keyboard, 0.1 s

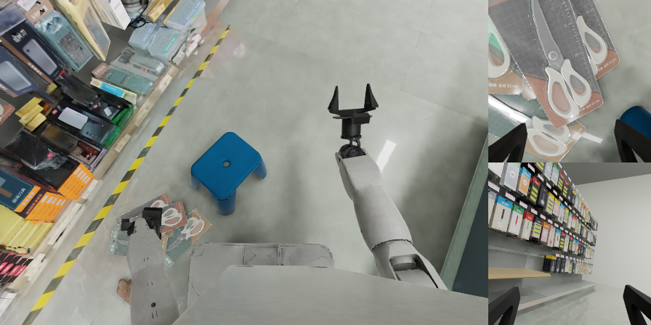R 337 630 474, -7 -54 84, 99 -14 -1, 89. L -355 990 109, -15 95 25, 3 -25 97, 74. Base. Camera 1156, 0 94 34, 100 0 0

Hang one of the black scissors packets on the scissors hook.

L> d20 f7 w5 i1 q3 l2
